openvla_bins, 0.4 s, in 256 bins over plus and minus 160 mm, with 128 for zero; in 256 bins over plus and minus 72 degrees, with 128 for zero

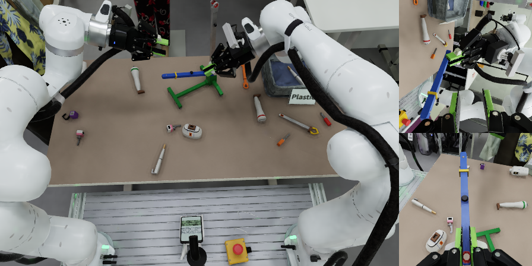R 28 -210 1029, -85 40 34, -28 -89 36, 12. L -112 -266 946, 94 17 28, 32 -63 -71, 34. Camera 1093, -1 -45 -89

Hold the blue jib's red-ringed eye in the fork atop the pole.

128 119 117 134 119 128 0 123 159 138 148 134 148 97
